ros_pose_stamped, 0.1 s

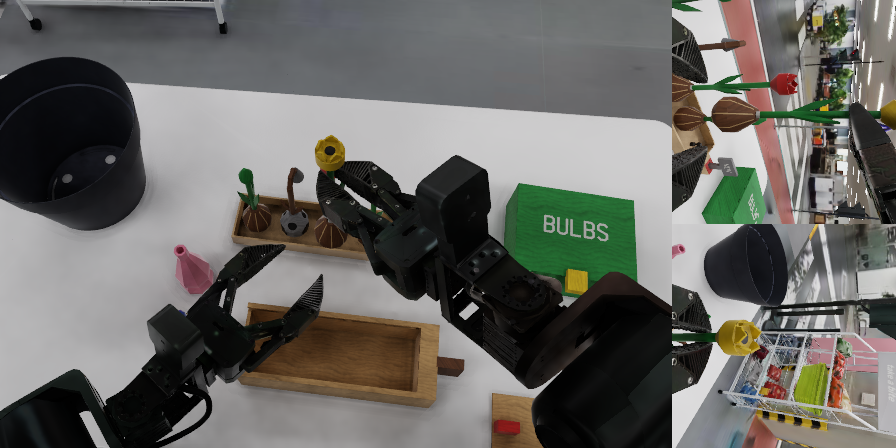R 465 11 289, 67 67 -32, 71 -71 0, 8. L 420 44 147, 81 -56 -16, -57 -82 0, 59. Camera 151 -25 831, 43 4 -90, 10 -100 0
right_pose: {position: {x: 0.4649, y: 0.0106, z: 0.2892}, orientation: {x: -0.752, y: -0.312, z: -0.537, w: 0.223}}
right_gripper: {position: 0.0081}
left_pose: {position: {x: 0.4201, y: 0.0438, z: 0.1475}, orientation: {x: 0.727, y: -0.227, z: 0.618, w: 0.194}}
left_gripper: {position: 0.0592}

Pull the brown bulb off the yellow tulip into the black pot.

right_pose: {position: {x: 0.4646, y: 0.0109, z: 0.2892}, orientation: {x: -0.752, y: -0.312, z: -0.537, w: 0.223}}
right_gripper: {position: 0.0038}
left_pose: {position: {x: 0.4224, y: 0.0424, z: 0.1562}, orientation: {x: 0.721, y: -0.227, z: 0.625, w: 0.196}}
left_gripper: {position: 0.0600}
